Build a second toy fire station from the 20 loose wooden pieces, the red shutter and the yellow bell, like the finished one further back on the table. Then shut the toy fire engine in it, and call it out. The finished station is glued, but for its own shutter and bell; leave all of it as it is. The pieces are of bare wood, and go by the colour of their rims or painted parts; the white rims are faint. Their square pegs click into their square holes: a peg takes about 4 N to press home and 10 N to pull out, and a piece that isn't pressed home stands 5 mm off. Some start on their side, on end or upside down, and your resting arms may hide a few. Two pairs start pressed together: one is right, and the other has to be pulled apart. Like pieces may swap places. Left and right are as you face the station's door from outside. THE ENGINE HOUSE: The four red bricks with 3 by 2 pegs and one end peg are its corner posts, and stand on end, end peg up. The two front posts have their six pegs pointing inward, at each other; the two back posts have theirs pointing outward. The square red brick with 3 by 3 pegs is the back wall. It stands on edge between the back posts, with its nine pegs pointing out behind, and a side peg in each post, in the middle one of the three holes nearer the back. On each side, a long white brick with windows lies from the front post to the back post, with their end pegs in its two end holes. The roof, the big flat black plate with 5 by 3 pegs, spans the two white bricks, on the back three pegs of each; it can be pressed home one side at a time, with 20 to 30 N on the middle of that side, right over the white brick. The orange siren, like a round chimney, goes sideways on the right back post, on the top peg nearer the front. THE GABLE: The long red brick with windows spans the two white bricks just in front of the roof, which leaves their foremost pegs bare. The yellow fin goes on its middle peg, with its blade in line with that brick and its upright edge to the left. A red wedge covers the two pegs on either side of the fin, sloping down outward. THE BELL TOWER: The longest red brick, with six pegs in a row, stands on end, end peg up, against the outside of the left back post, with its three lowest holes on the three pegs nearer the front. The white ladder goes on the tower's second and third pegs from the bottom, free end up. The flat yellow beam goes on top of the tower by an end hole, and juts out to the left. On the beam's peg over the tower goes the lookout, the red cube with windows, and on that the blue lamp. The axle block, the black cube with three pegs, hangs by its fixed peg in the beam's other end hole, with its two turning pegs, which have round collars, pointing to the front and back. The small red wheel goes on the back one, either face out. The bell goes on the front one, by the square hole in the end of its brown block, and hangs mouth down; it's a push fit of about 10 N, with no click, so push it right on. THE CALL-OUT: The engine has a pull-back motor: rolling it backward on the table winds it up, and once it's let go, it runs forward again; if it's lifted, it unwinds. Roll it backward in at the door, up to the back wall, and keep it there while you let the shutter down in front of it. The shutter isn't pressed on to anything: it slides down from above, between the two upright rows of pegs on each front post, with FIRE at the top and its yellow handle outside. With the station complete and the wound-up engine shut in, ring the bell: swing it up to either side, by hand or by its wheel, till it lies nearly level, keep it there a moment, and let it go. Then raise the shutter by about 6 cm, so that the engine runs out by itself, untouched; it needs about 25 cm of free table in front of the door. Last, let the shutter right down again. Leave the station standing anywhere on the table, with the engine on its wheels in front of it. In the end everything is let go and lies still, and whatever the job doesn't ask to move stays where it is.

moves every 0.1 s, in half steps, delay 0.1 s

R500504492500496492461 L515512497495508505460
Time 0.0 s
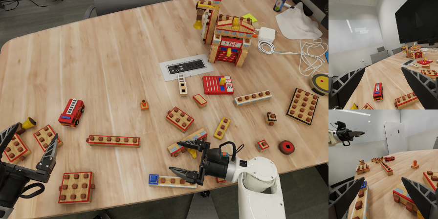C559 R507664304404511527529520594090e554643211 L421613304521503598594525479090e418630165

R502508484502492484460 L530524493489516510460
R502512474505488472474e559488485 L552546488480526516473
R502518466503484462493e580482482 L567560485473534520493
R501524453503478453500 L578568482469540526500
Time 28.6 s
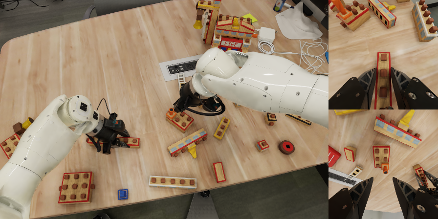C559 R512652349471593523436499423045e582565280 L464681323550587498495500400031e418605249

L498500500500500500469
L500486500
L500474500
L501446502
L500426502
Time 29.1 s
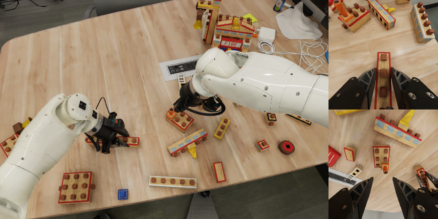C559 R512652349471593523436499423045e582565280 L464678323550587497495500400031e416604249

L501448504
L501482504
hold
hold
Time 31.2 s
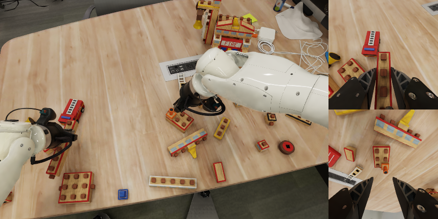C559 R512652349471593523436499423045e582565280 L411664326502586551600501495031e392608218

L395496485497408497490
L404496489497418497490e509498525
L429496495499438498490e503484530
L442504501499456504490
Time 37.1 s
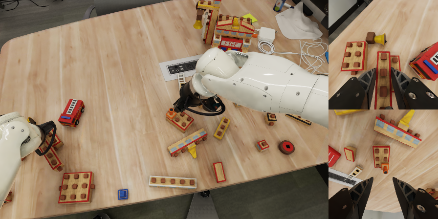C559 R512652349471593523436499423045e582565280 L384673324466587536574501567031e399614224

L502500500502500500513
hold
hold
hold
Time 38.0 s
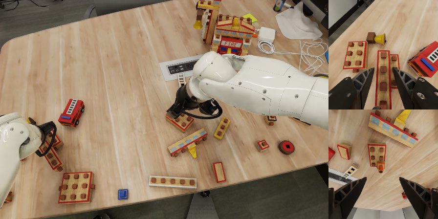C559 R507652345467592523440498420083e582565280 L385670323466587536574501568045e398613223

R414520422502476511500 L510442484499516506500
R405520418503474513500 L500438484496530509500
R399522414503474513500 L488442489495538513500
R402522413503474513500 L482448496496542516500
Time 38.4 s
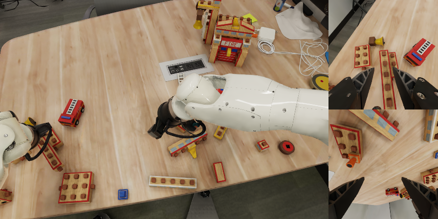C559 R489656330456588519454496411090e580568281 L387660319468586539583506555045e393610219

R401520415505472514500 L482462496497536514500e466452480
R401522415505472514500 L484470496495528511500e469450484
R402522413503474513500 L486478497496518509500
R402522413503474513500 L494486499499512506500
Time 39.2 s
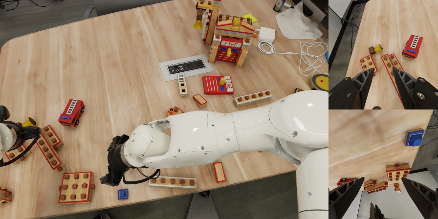C559 R447664296435576503492497400090e560579288 L384652318471585545594516530045e386598214

R433514445504482509500
R447512454502486509500
R464510471501492504500 Le494480501
R476508478500494502500 Le493476502
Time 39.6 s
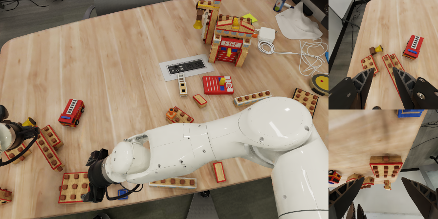C559 R434666285430572497504499400090e550585289 L383651318471585545594516530045e385597214

R489504493 L496498499
hold
hold
hold
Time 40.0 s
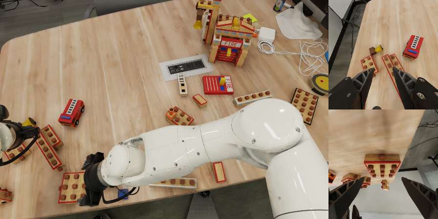C559 R432667283430571495506499400090e548586289 L383651318471585544594517530045e385595214

hold
hold
hold
hold
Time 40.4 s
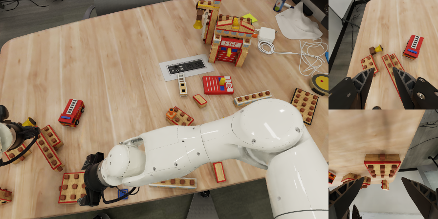C559 R432667283430571495506499400090e548586289 L383651318471585544594517530045e384594214

hold
R486514499
R474528498
R470534495
R472534497
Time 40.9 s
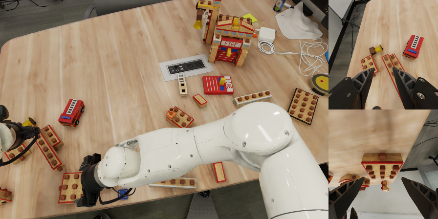C559 R428670283430571495506499400090e544588288 L383651318471585544594517530045e384594214

R478526499
R484520498
R492514500
R496510499
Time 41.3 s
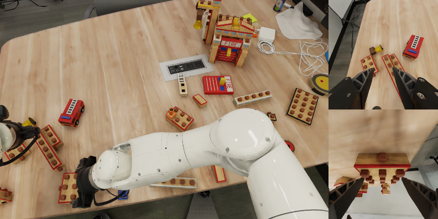C559 R424675282430571495506499400090e539591287 L383651318471585544594517530045e384594214

R500504500500500500460
R500502500500500500460
R502502500500500498460
R502502500500500498460
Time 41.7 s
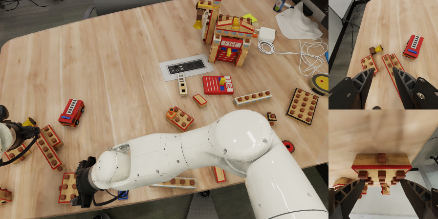C559 R423675282430571495506499400078e538592287 L383651318471585544594517530045e384594214

R502502500500500500460
R502488500
R502474500
R498446501
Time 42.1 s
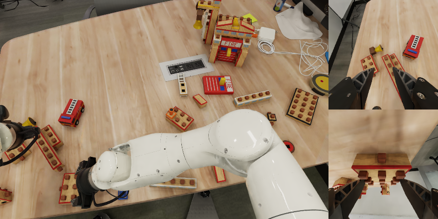C559 R424675282430571495506499400078e539591287 L383651318471585544594517530045e384594214

R495422505
R495444505
R495476505
hold
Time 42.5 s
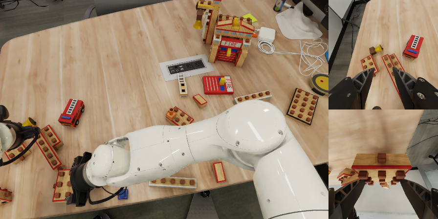C559 R424665282430571495506499400078e541586288 L383651318471585544594517530045e384594214

hold
R516490512497502495490
R531484524492504490490
R549470547487506485490 L517498496505508505526
R565462557484508480490 L537498492508516510526
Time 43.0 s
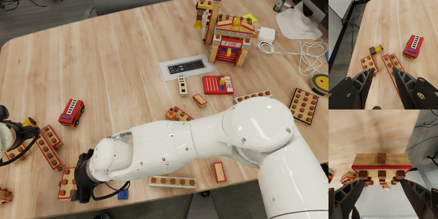C559 R429664284435575492505494400078e544583289 L384651318471584546594517529051e384594214

R579452574483512477490 L567502485511528515514
R586448578479512475490 L586500484514536520500e489488471
R589448583480512473490 L606500476517544523500e491490469
R591450583480512473490 L617496476518550527500
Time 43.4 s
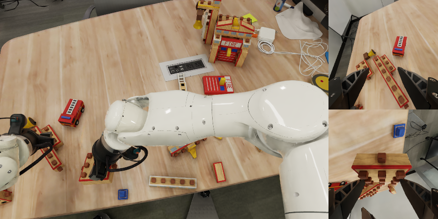C559 R446656297449585483495478403078e551573290 L397649316472575560596527511070e383593209

R584454578481512475490 L624502472518552527500
R579458574485512476490 L624502472519550525500
R564466558488510481490 L620502469519550525500
R550472549491508486490e475454494 L622500472518550527500
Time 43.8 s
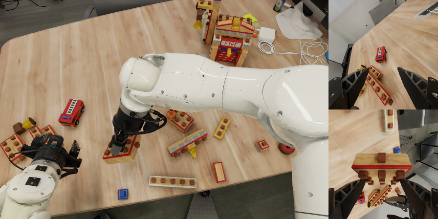C559 R464647311464590474483466407078e551564289 L421647312483558579587547483070e382594205

R534482531492504490490e470460495 L620502471518548527500
R526488527498502491490 L624502472519550525500
R511494513 L613504474515546522500
R502496507 L603502475515542522500e509522513
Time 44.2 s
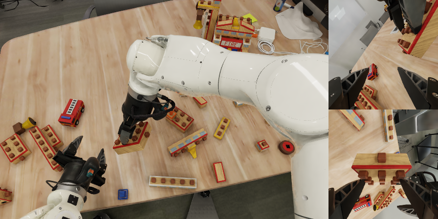C559 R470644316469590470478463410078e547557288 L445646308504544590565567464070e383596206

Re485480494 L582498483514534520500e510520511
Re483476494 L566504483509526514500
R503498503 L545502490506518510500
L530500493505512505500
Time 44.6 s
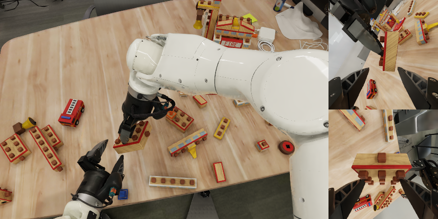C559 R470644317470591470478463410078e545555288 L461646304519537591547578458070e385599208

L513498499503506503500
Re488486497 L504502499
Re488488497
hold
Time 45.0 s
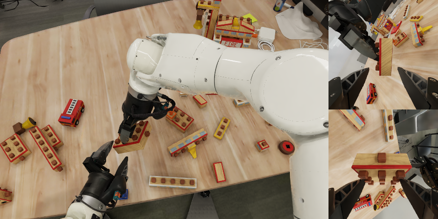C559 R470644317469590470478463410078e545554287 L464645303523536590544579457070e385599209

hold
hold
hold
hold
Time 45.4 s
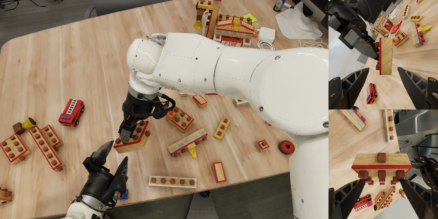C559 R471644317470591471478463410078e545554287 L464645304522536591544579458070e385599209

hold
hold
L503506513
L507512524
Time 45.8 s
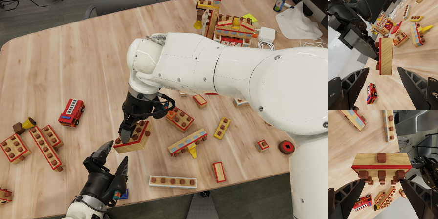C559 R471644317470591471478463410078e544554287 L464646304522536591544579458070e385599210

L509516539
L511516550500500502500
L508512545
L506508536
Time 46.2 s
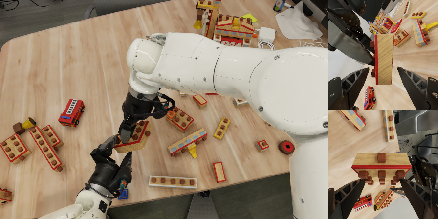C559 R471644317470591471478463410078e544554287 L466650311522537590543579457070e388602215

L505506524
L504502519
L501500513
L500498508
